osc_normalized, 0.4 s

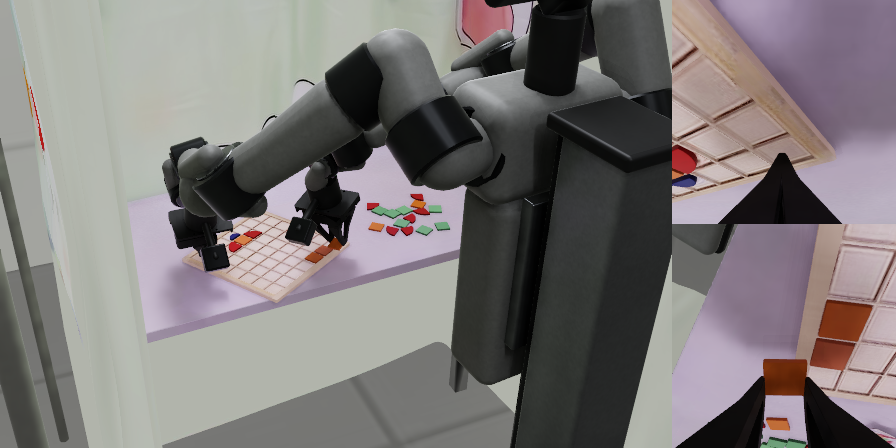R 423 51 44, 2 -25 -97, 85 51 -11, 24. L 539 274 18, 36 -3 -93, 9 100 0, 0. Camera -724 656 867, 76 -40 -52, -46 -89 0

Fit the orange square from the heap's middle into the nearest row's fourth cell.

[-0.025, 0.182, -0.034, -0.043, -0.014, -0.075, 0.59, -0.010, 0.005, -0.012, 0.002, 0.017, 0.001, 1.00]
